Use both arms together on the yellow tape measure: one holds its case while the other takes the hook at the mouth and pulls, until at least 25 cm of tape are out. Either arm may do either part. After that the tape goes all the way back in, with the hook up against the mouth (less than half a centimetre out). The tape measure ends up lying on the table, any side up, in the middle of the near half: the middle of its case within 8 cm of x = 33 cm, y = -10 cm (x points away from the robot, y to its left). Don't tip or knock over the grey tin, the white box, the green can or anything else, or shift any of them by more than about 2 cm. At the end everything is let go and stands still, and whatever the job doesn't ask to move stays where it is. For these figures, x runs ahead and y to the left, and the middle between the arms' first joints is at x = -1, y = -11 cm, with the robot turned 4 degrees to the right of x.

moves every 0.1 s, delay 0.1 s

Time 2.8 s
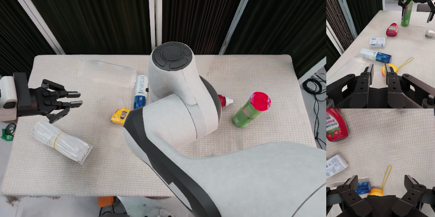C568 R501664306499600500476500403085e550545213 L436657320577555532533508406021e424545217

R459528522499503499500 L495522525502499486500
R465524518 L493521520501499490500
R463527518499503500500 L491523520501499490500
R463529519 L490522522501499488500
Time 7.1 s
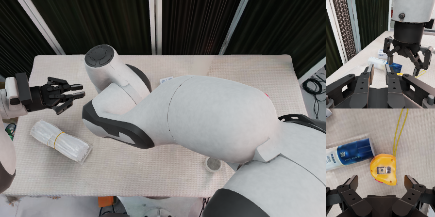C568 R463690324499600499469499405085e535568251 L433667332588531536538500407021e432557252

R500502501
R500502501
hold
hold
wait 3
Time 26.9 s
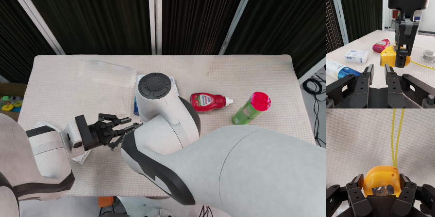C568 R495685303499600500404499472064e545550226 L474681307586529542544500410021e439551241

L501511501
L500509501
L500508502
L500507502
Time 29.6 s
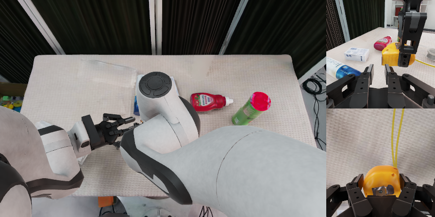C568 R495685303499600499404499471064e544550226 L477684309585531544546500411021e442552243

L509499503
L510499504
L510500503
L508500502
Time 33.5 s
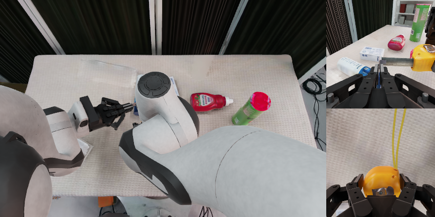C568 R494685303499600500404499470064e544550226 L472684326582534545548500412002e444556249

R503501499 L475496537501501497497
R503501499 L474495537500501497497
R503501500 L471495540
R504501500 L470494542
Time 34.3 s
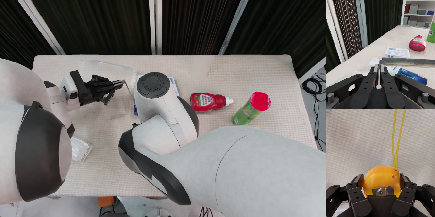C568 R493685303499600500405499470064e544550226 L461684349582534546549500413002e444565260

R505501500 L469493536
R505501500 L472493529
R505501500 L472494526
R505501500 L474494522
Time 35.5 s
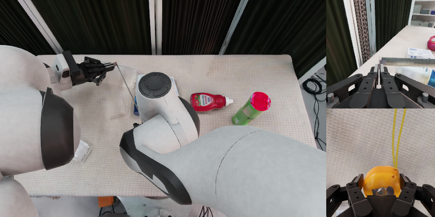C568 R494686303499600499404499471064e544550226 L452684368581534547550501413002e442574269

L481492506
L483492503
L484492501
L484492499
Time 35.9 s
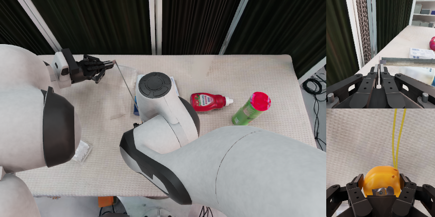C568 R494686303499600499404499471064e544550226 L451684370581534547550501413002e442575270

L484492499
L484492499
L484492499
L484492499
L484492499
L485492499
L488493499
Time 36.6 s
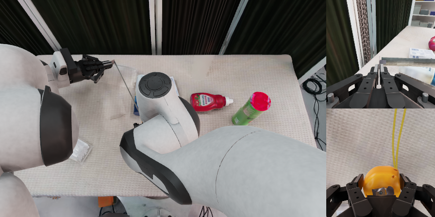C568 R494686303499600499404499471064e544550226 L449684370582533546549500413002e441575270

L494495499
L500497499
L502497499
L502497499
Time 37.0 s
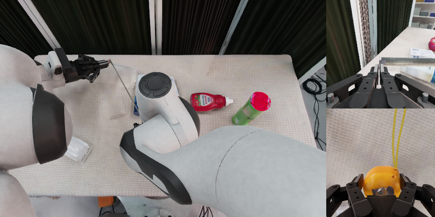C568 R494686303499600499404499471064e544550226 L447683370582532547549500413002e439575271

L501497499
L501497499
L501498499
L501498499
L501498499
L501498499
L500498499
L508498485
L515499472
L514498473
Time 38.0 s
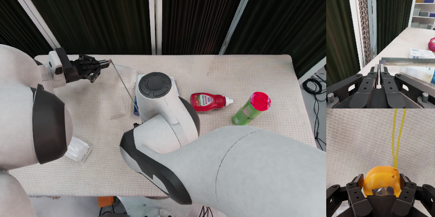C568 R495686303499600499404499471064e544550226 L447683369583532546549499413002e439575270

L518497463501501500497
L521495458
L520494459
L522494455
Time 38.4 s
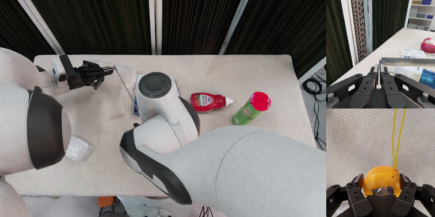C568 R495686302499600499404499471064e544550226 L452684362584531545548497412002e439572268

L523495452502500502497
L523495453502500503497
L524495450502500503497
L525495449502499503497
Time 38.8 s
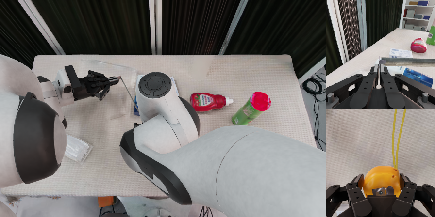C568 R495685303499600499404499471064e544550226 L458684351585531543547496412002e440567263

L523496452503499503497
L523496451503499502497
L522497451503498502497
L517497460503498502497
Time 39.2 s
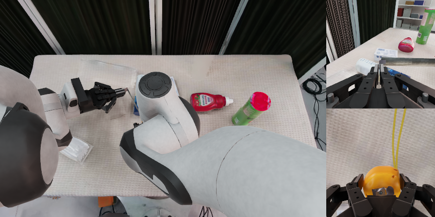C568 R494685303499600499404499471064e544550226 L465684338586531541544496410002e441562258

L518496461503497502497
L519496460503497503497
L519496459503497503497
L520496459503497503497
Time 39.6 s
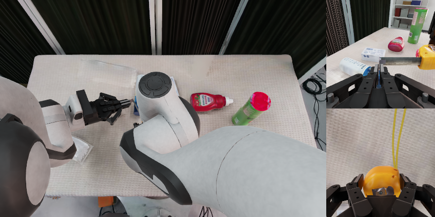C568 R494685303499600499404499471064e544550226 L471685327586531540543496410002e441558253

L518496462503497502497
L516496466503497502497
L513496471504497502497
L511497475504497503497
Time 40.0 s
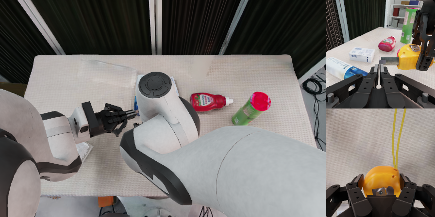C568 R495685303499600499404499471064e544550226 L476684316586531540543496410002e441555248

Re495500497 L509497480504497503497
Re495500497 L507497483503497503497
L504497488503497503514
L501497491503497503514
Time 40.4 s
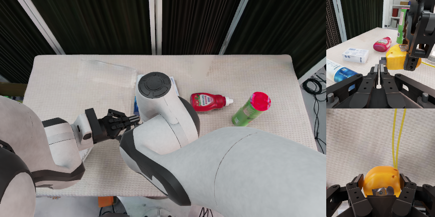C568 R495685303500600500404500471064e543550225 L479684313587531539543496410002e441554246

L499497494504496503514
L499498495504497503500
L499499495503497503500
L499500495503497503500
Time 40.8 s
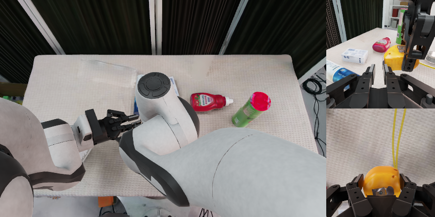C568 R495685303500600500404500472064e543550225 L479684312587531540543496410016e441553245

L499500495503497503500
L499500495503497503500
L499500495503497503500
L499500495503497503500
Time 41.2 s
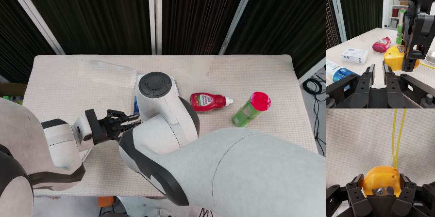C568 R495685303499600499404499472064e543550225 L479684312586531540543496410016e441553245

L499500495503497503500
L492497492502498503500
L484494490
R501506496 L471488489
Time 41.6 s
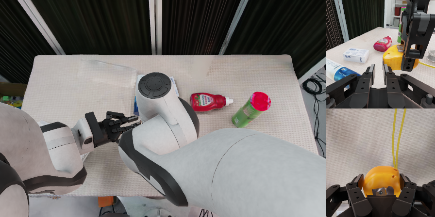C568 R494685302499600499404499471064e543550225 L479684311585532543545499411016e440552243

R503512490 L461483488
R504517485 L454478487
R503521482 L453474486
R501517486 L464477488
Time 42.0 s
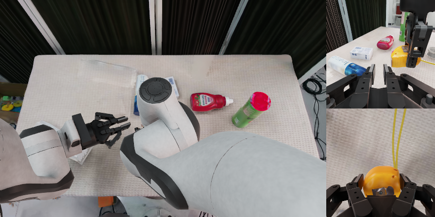C568 R496688299500600498405499470064e543550225 L468680309584533544546502411016e436550238

R500520486 L468477488498501498500
R499523486 L470478488497502498500
R498527488 L472481488497502499500
R497530490 L473483489497502499500
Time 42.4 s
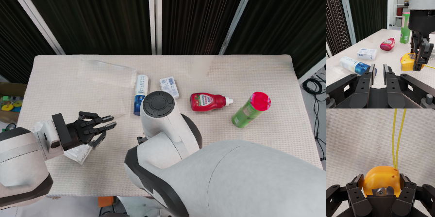C568 R497693293500600498405499469064e542550225 L458674307584532545547502412016e430547230

R496531495 L482488490497502499500
R495531499 L490494491497502499500
R493528502e479513516 L496498491497502499500
R493525503e479513515 L498501491497502499500
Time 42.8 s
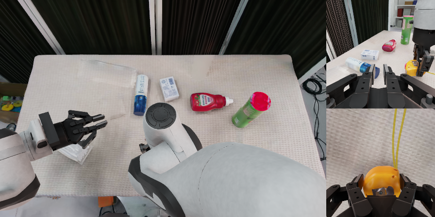C568 R498700290500600498405499469064e539551227 L453669307583531546547503412016e427546225

R493520505 L498502491496502499500
R494517507 L498502492497502500500
R495512509 L498501492497502500500
R496509510 L498501493497502500500
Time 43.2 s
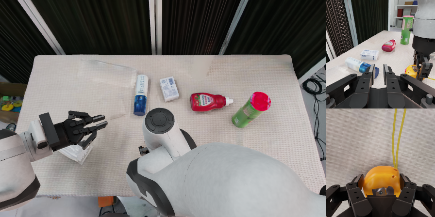C568 R498705288500600498404499471064e536553229 L453670307583531546547502412016e427546225

R496507510502500500521 L498501493497502500500
R495506510502500500521 L498501493497502499500
R495506508502500500521 L498501493497502499500
R496506507502500500515 L498501493497502499500
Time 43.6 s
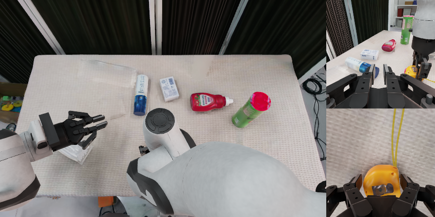C568 R497706289500600499404499471076e535554230 L453670307583531546547502412016e427546225

R497506505 L498501493497502499500
R498507505 L498501493497502499500
R498507504 L498500494497502499500
R498507504 L497499496
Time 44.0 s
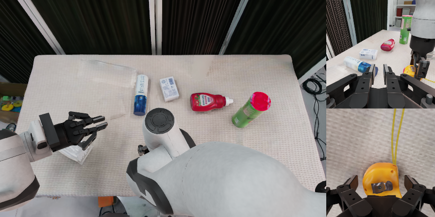C568 R497705290499600499404499471085e535554230 L453670306584532544546501411016e427546225

R498507504 L498499498
R498507504 L499498499
R498507504 L500498499
R498506503 L500498499
